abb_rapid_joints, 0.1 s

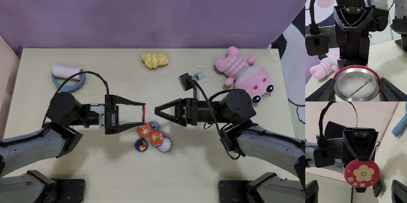R joints 30 88 22 67 -59 73, 213 -24 201, 2 100 1, 31 1 -95, 80. L joints -29 88 20 68 59 17, 206 28 189, 2 -100 0, -96 -2 -27, 49. Camera 63 -12 744, 30 1 -95, 1 -100 -1
T_ROB_R: MoveAbsJ [29.6,88.2,22.2,67.1,-59.4,72.6], vmax, fine, tool0;
T_ROB_R: g_MoveTo 80.2;
T_ROB_L: MoveAbsJ [-29.5,88.2,19.9,67.6,59.3,16.5], vmax, fine, tool0;
T_ROB_L: g_MoveTo 49.4;

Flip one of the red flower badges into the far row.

T_ROB_R: MoveAbsJ [30.7,88.6,20.3,67.5,-59.1,73.4], vmax, fine, tool0;
T_ROB_R: g_MoveTo 79.8;
T_ROB_L: MoveAbsJ [-29.6,88.1,18.5,67.9,60.6,15.4], vmax, fine, tool0;
T_ROB_L: g_MoveTo 44.6;
